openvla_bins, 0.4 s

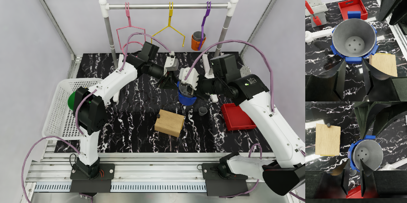R 154 -39 690, -62 1 78, 23 -95 19, 19. L 110 -78 771, 92 36 16, -25 84 -48, 30. Camera 850, -2 -51 -86

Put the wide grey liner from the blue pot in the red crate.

128 128 129 128 128 128 56 128 128 128 128 128 128 0
